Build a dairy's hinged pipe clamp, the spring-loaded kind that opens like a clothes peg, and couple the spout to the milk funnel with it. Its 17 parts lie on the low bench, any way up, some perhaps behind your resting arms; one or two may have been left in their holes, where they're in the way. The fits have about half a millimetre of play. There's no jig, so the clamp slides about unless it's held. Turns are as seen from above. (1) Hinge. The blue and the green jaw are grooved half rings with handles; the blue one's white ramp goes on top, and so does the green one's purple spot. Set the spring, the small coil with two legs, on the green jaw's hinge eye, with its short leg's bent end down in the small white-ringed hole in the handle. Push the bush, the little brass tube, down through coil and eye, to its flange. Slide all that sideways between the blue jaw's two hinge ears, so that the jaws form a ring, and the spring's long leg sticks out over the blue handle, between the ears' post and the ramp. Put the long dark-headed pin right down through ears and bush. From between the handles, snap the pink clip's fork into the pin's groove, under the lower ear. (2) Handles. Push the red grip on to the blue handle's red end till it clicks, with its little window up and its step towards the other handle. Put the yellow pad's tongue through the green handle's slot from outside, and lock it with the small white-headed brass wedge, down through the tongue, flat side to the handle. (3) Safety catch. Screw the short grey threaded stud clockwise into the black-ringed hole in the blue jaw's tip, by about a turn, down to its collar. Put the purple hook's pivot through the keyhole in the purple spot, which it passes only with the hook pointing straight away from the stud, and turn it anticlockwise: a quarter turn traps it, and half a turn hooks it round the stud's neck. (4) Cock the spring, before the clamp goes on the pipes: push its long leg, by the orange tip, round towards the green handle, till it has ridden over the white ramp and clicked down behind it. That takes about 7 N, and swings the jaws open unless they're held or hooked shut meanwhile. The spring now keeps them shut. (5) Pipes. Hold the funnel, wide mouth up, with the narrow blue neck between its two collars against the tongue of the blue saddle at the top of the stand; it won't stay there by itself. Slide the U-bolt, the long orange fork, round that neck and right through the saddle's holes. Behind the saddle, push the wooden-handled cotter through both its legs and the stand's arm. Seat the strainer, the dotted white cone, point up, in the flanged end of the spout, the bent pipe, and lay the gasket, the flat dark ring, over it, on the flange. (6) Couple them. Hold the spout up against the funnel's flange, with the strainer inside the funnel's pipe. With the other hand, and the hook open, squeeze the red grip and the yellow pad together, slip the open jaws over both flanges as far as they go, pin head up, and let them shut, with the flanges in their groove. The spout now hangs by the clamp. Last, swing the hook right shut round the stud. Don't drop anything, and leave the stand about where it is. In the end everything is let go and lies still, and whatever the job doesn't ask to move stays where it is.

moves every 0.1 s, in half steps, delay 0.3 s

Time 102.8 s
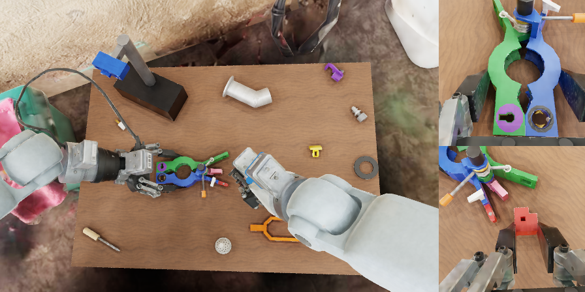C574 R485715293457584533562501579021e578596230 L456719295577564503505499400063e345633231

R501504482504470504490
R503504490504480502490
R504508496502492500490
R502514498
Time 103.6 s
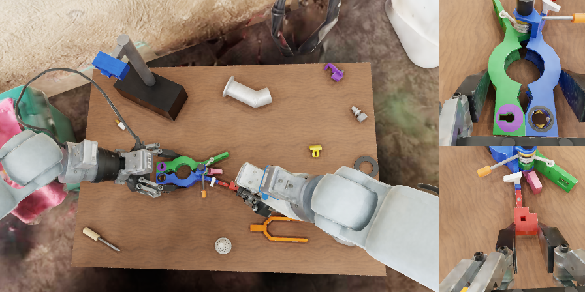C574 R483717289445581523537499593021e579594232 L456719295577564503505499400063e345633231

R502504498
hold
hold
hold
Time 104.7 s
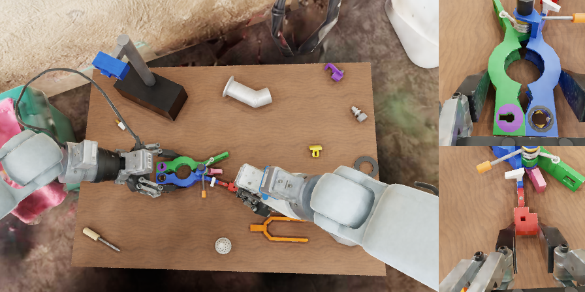C574 R482719289444580522535500594021e578596233 L456719295577564503505499400063e345633231

R498502500
R496502502
R494502502
R494502502
R494502502
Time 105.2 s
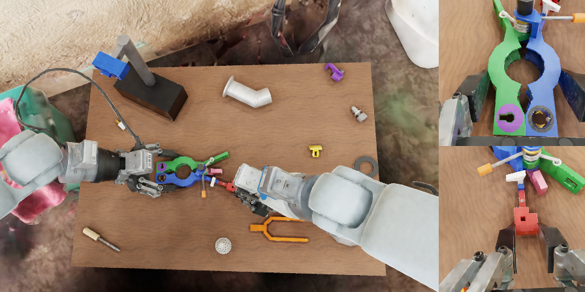C574 R481719289444580521535500594021e577596233 L456719295577564503505499400063e345633231

R494502502
R496502500
hold
hold
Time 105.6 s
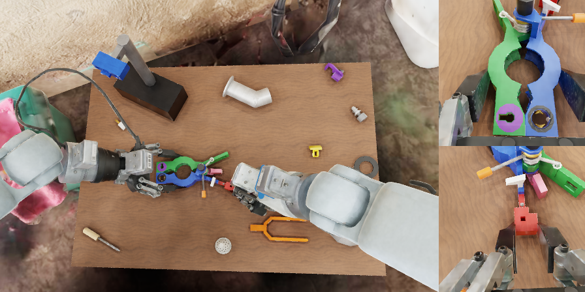C574 R480719289444580521535499594021e577597234 L456719295577564503505499400063e345633231

hold
R494502502
R488502503
R486502505
R486502505
R488502505
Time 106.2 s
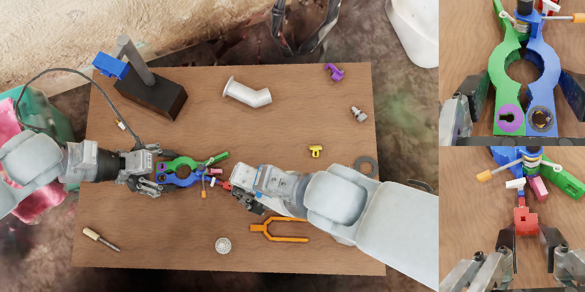C574 R479719290444580521535500594021e577598234 L456719295577564503505499400063e345633231

R488502503
R488500505
R486500505
R482500505
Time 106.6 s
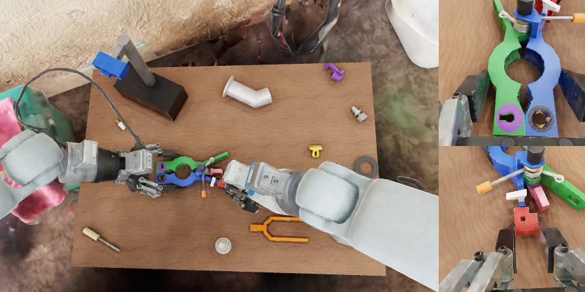C574 R476719291444580521535500594021e576599235 L456719295577564503505499400063e345633231

R478500506
R486500503
R494500500 L504500498
R496500498 L504500498
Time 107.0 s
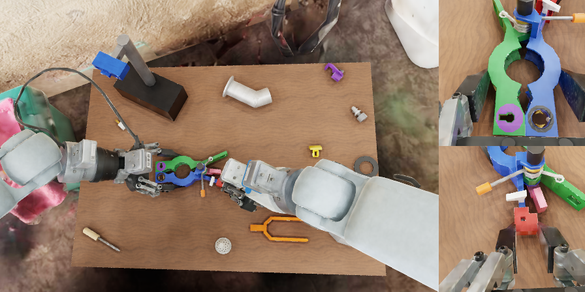C574 R476719291445581521535500594021e575599236 L455719296577564504505499400063e345633231

R500500498 L504500498
R506500496 L504500496
R508500493 L504500496
R504500496
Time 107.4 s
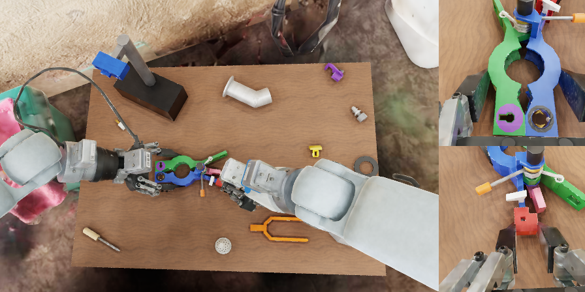C574 R476719291444580521535500594021e575599236 L455719296576564504505499400063e345633231

hold
hold
hold
R502500498500500500514
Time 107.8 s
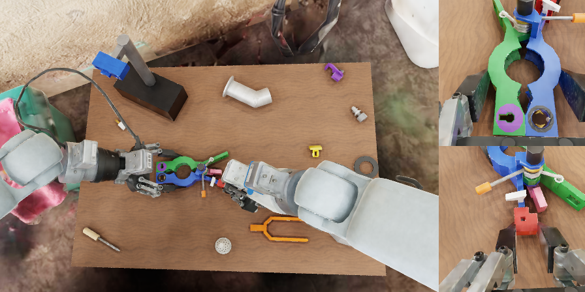C574 R476719291444580521535500594021e576599235 L456719295577564503505499400063e345633231

R502500498500500500509
R502500498500500500506
R500500500
hold
hold
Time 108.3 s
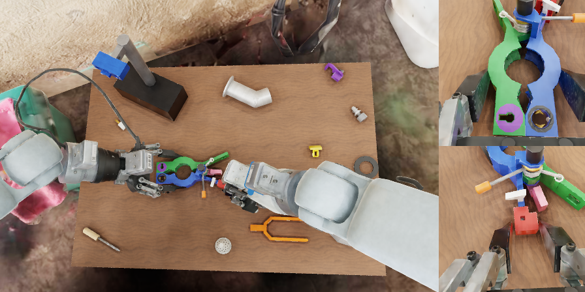C574 R477719291444580521535500594029e576598235 L456719295577564503505499400063e345633230

R506474498500502500500
R514450493498504498500
R502458496492516495500
R484474503485526493500
R476482498483530491500
R478486496483530491500
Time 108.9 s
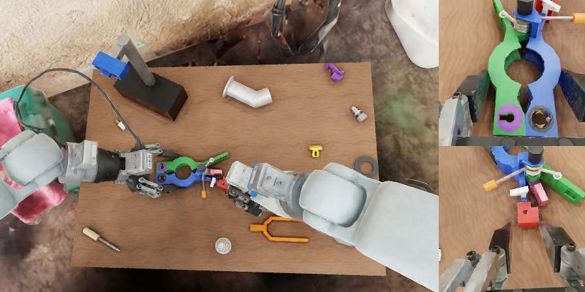C574 R479714289449583522543503590029e578596233 L456719295577564503505499400063e345633230

R473486494483530493500
R478486498483532491500
R478486496485532491500
R476484498489532491500
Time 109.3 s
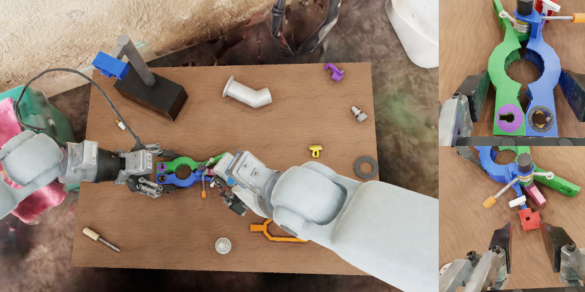C574 R477712288461590521564510576029e576600233 L456719295577564503505499400063e345633230

R478486496489532491500e477530520
R476486496489532493500e474528530
R480488499491532491500
R478488498491534491500
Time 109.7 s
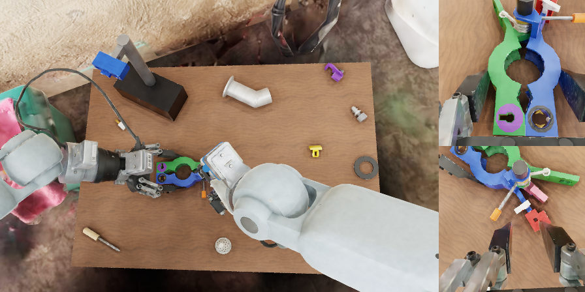C574 R474711286474594520582511557029e571608235 L456719295577564503505499400063e345633230

R478488496493536490500
R480488495493534490500e463530537
R484492497496520496500e481502541
R488492505500516494500
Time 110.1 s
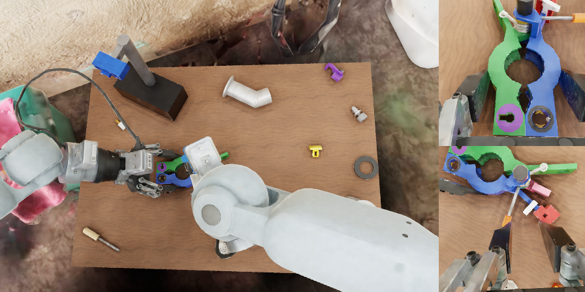C574 R472709285486597520593506536029e566613239 L456719295577564503505499400063e345633230

R492494499497524492500
R484494495498520494500
R490502499498518494500e474514522
R490508499496520494500e474512526
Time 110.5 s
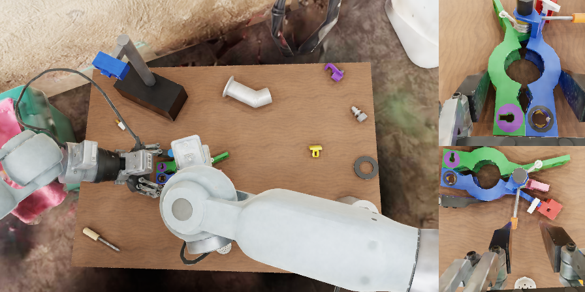C574 R469707284494598519598502518029e559618244 L456719295577564503505499400063e345633230

R494508502498514496500
R496504502500506498500
hold
hold
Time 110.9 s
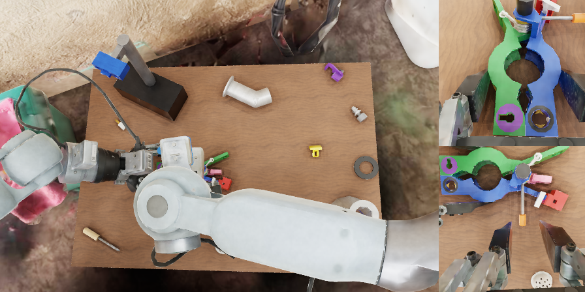C574 R467708283499598517600500507029e555621246 L456719295577564503505499400063e345633230

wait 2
R500514500
R500528500500502502500
R502534498500502502494
R504534498498502500494
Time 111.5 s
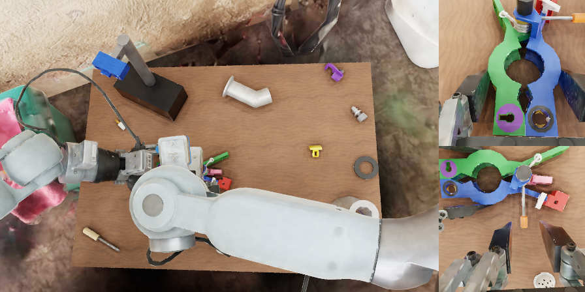C574 R467709284500598518600499506029e554622247 L456719295577564503505499400063e345633230

R502520498498500500473
R500506500500500500476
R500500500500500500487
R500500500500500500495e503494508
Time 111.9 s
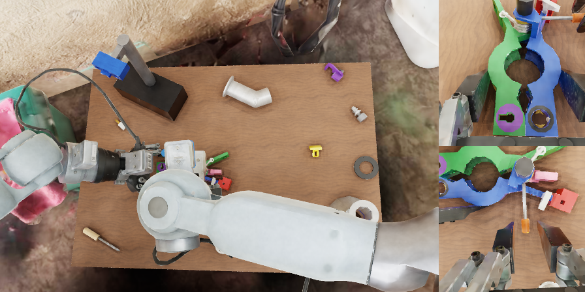C574 R468715283499599517600500505014e553623246 L456719295577564503505499400063e345633230

R500500500500500500495
R500500500500500500495
R508500501500484500495
R514498503500470500495
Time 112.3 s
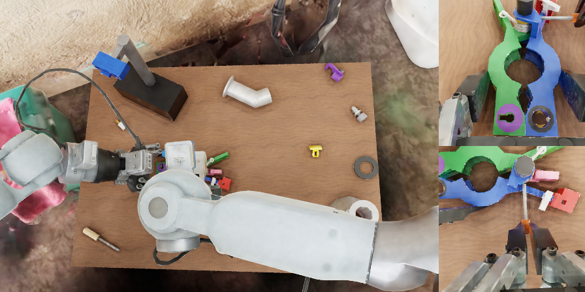C574 R468715283499599517600500505007e554622246 L456719295577564503505499400063e345633230

R520498505500464500495
R521498507500464500495 L500500500500502500490
R521496509502464500495 L498500498
R521494511502464498495e525448534 L498500498500504500490
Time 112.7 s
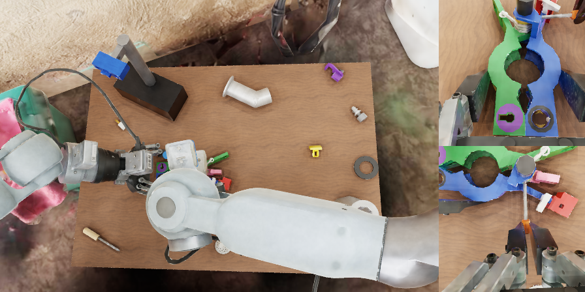C574 R469715284496599516597500522007e557618248 L456719295577564503505499400063e345633231

R521494511500464498495e521442543 L498502496
R523492516502464498495
R521494517502464498495 L498504496500504500490
R523494518502464498495e513448535 L496504496
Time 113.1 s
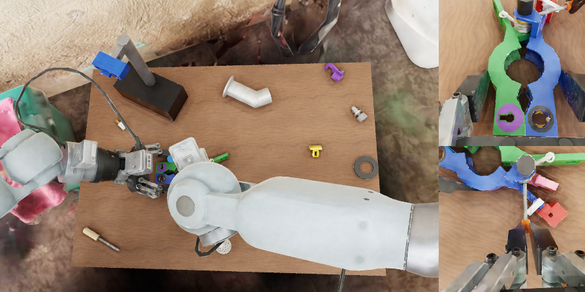C574 R472715285491599515588501547007e562610252 L456719295577564502503499400063e345633231

R524496522502466498494e508434550 L496504494
R528496526502464496494 L498504494498504500490
R530496530504464496494 L495504492
R529496534504464496494 L495506492
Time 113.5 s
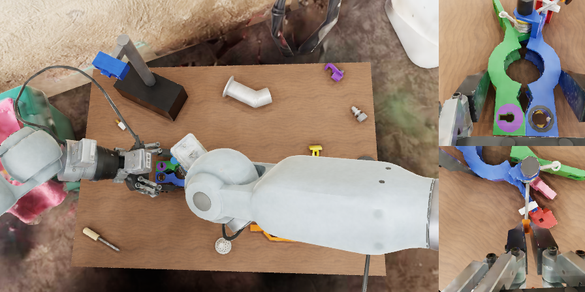C574 R474714287486598511570502571008e564598260 L456718295577563501502500400064e345633232

R529498534504466496494e487436549 L495508490
R529498538506466496494 L495508490
R527508534506478496493 L495508490
R522516530506492496493e480474532 L495508488
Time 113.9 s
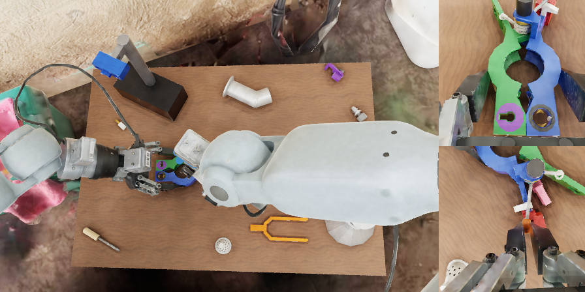C574 R475713289483598507552503585008e563589268 L456718296578563501501500400064e345632232

R514512521e476474534 L493508488
R511504513504504496494 L497506492
R506502506502510496495 L499506492498500502490
R504500502502510498495e487488517 L500504494
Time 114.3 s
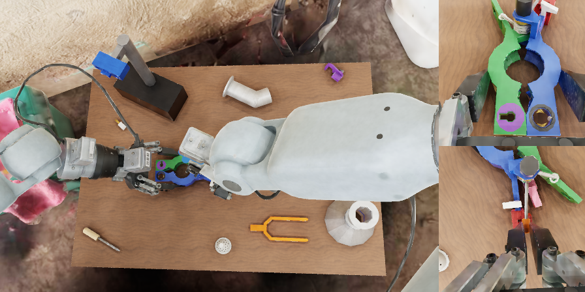C574 R477715291483598507543501590007e560583275 L456718296577563501501500400064e345632232

R502500500502510498495e482482523 L502504496498496502490
R502500498502510498495 L502504496
R500500496502508498495 L504502498500496500490
Re489490513
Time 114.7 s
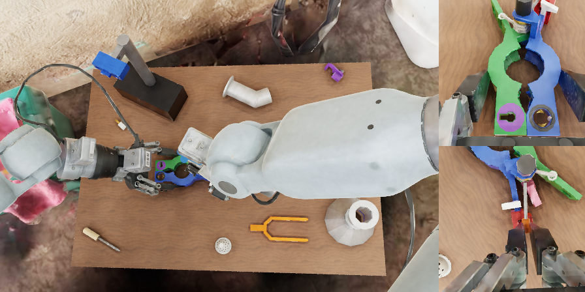C574 R477715291485598508549500587007e558581277 L456719296577564501502499400064e345633232

Re489486515
hold
hold
hold
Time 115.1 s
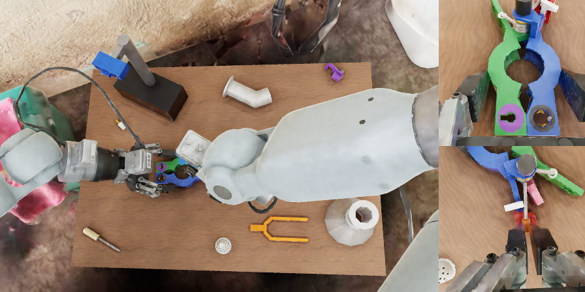C574 R477715290486599510552499585007e556580279 L456719295577564502504499400064e345633231

R502498502500500500514
R500498502500500500510
R502500504500500500507
R500500502
hold
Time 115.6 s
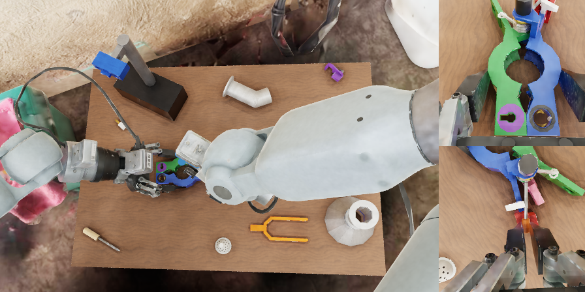C574 R477715290486599509552499585015e555579280 L456719295577564502504499400064e345633231

hold
R500474502
R500448502
R521454511502516500508
R541474519502530500508e521460486
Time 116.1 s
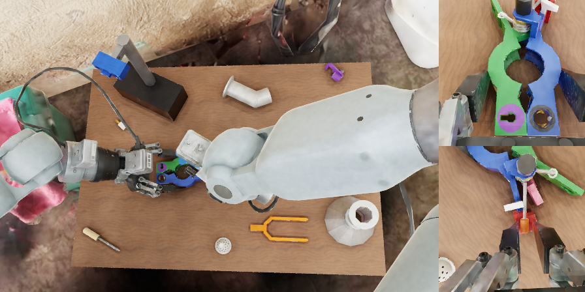C574 R478714290486599509552499585016e556578279 L456719295577564502504499400064e345633231

R558490520500536500511e521464486
R564494525502536498507
R566498521502538498500
R560498522502538500500
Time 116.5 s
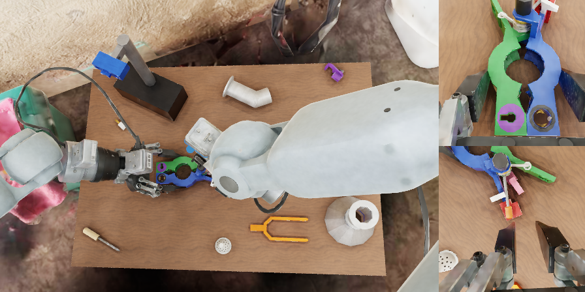C574 R487708294489599513569499572026e562572275 L456719295577564502504499400064e345633231

R560498524502538502514
R562500524502538500514
R562500524502538500510
R560498524504538502500
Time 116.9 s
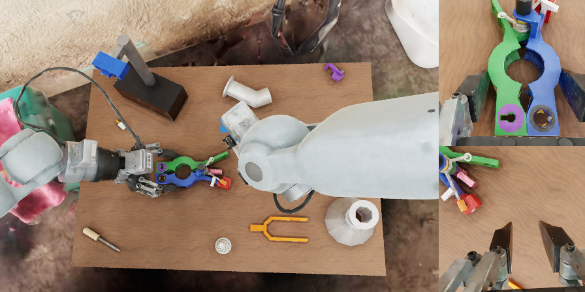C574 R500707298493598516586498551036e568570268 L456719295577564502504499400064e345633231

R562500526504538502500
R558500522504536502500
R537498515504522502500
R531500512502518502500
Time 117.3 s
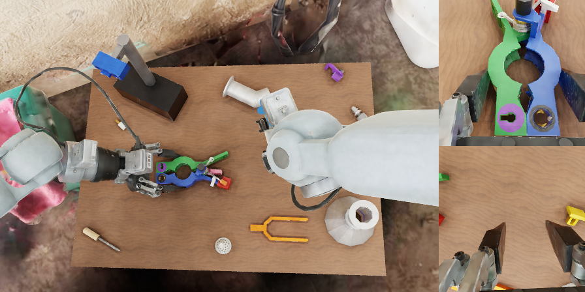C574 R511707302497598519596498529042e573570262 L456719295577564502504499400064e345633231

R531500512502520502500
R533500514502520500500
R525500510502516500500
R515498509502510502500e507506483
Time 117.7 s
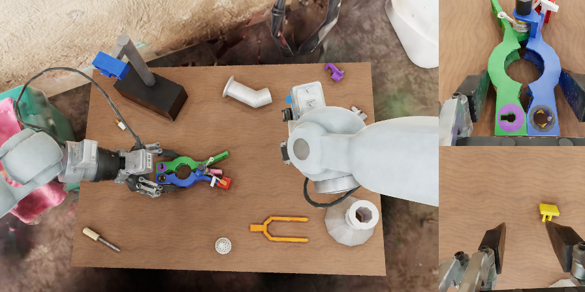C574 R520707305500598522599498511042e576570257 L456719295577564502504499400064e345633231

R510504505502508502500e505508488
R510508505500506500500
R510510505500506500500
R509510507502506500500
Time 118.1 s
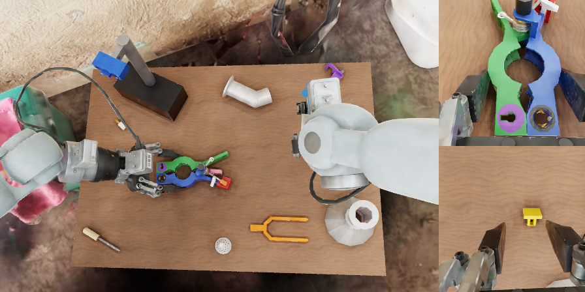C574 R523707306501597523600498504042e577570255 L456719295577564502504499400064e345633231

R508510503502506502500
R506510504500506502500
R504504504
hold
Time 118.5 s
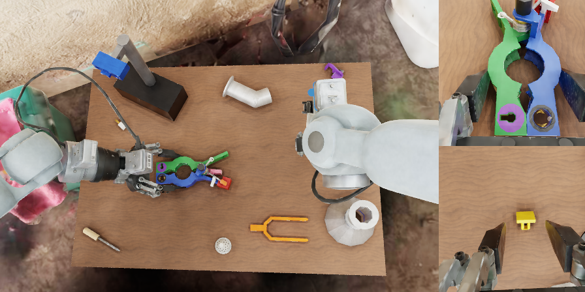C574 R525709307501597523600498500042e577571254 L456719295577564502504499400064e345633231

hold
hold
R498514502500498500495
R498526504500498502495
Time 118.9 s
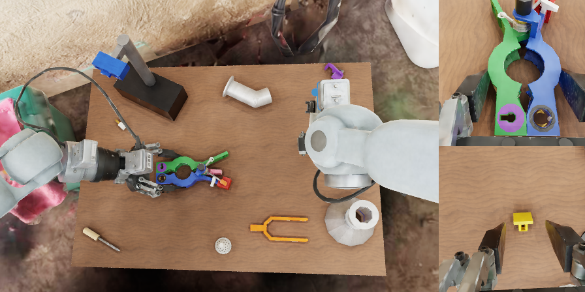C574 R525710307501597523600499499042e576572255 L456719295577564502504499400064e345633231

R500530504
R504520502
R502516500
R502516500
R502518500
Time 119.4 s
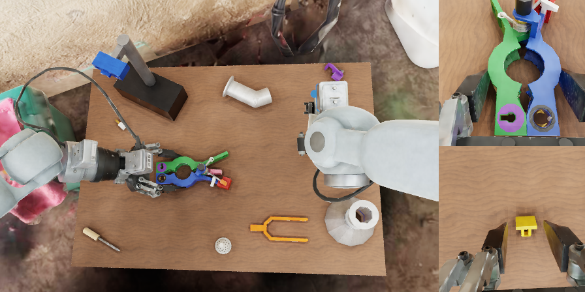C574 R525715308500597523600500499038e575574257 L456719295577564502504499400064e345633231

R502516500
R502516500
R502512500
R502508500
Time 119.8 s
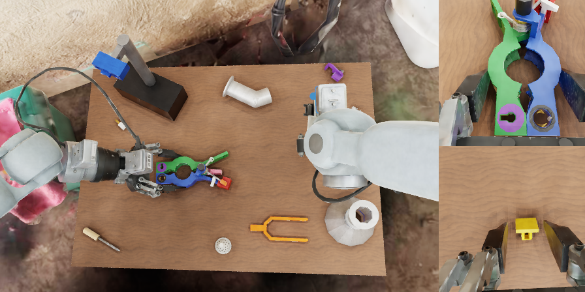C574 R525718308500597523600500499038e574575258 L456719295577564502504499400064e345633231

R502504500
hold
R500502500500498500473
R500502500500498500473
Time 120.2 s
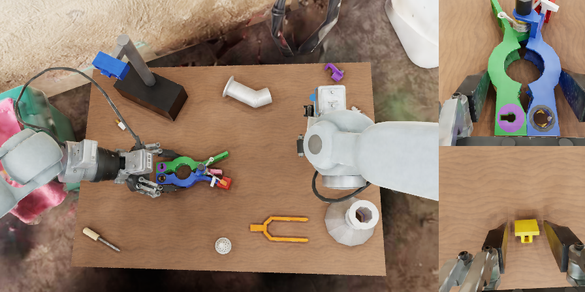C574 R525719308501597523600500499038e574576259 L456719295577564502504499400064e345633231

R502502498500500500481
R502500498500500500489
R502500498500500500489
R500500498500500500489
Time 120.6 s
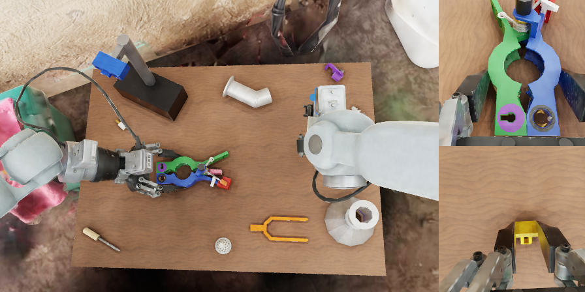C574 R525719309500597523600500500023e573576259 L456719295577564502504499400064e345633231

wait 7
R487486513496496498490
R470470528492492497490
R450472552490488497490
R444486562490486497490
R448496564490486497490
R448498556488488495490
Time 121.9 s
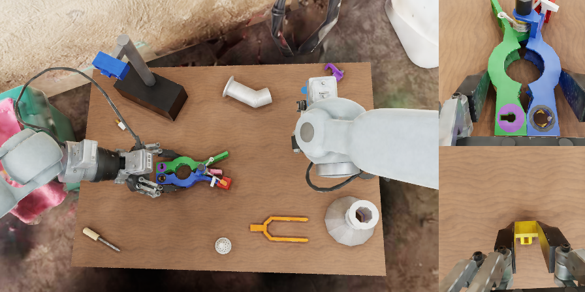C574 R520716311501599517600498505023e570575264 L456719295577564502504499400064e345633231

R442496552488488495490
R437496551490486497490
R436496535490486497490
R431498519488488497490
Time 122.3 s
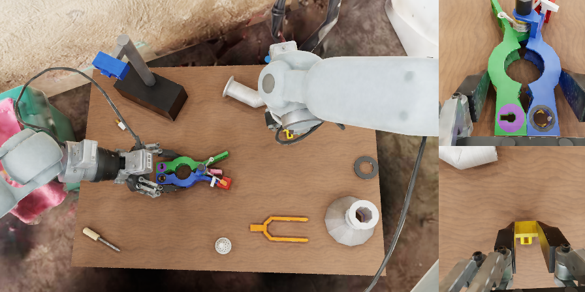C574 R507716321503600506598496517023e557577278 L456719295577564502504499400064e345633231

R427498511486488497490
R430498499488486499490
R433500483488486499490e433488541
R436502473486486499490e427482541
